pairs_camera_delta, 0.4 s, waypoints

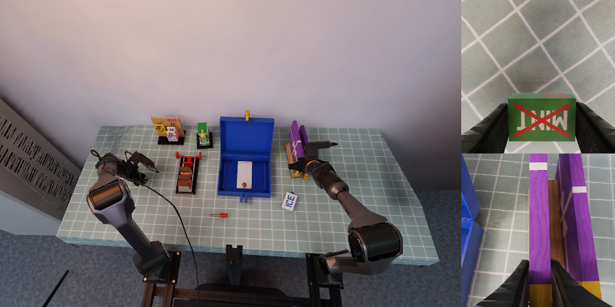R 282 31 1019, -2 -14 99, 100 -6 1, 14. L -384 102 1112, 18 31 93, 79 52 -32, 48. Camera 1053, -2 -50 -86

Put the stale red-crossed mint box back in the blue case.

R: position x=+0 y=+0 z=+0 grip=-14 | L: position x=-2 y=-8 z=-16 rotation rx=-0.2 ry=-0.3 rz=-0.1 grip=-6
